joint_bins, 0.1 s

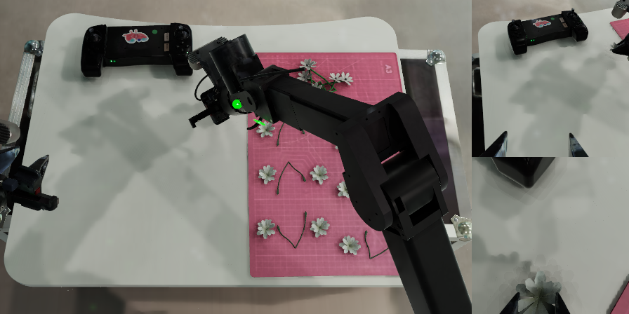R joints 30 140 101 -17 0 0, 494 5 29, 45 28 -85, 53 -85 1, 23. L joints 4 49 28 -13 18 12, 298 267 208, 80 -26 -54, -30 -95 0, 42. Camera 0 -4 845, 42 -2 -91, -2 -100 1

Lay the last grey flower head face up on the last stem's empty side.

122 114 105 136 129 130 51 128 128 128 128 128 128 118
